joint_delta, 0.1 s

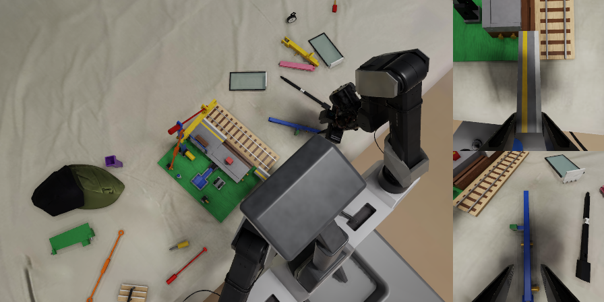R joints -7 109 -3 -51 14 -35, 216 -323 57, 29 17 -94, 53 -85 0, 33. L joints -71 146 -107 45 18 -76, 142 -83 62, -1 1 -100, 9 -100 -1, 28. Camera 207 104 1060, 15 -14 -98, -67 -74 0

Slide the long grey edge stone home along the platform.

R500500500500500500501 L510509487498499510472
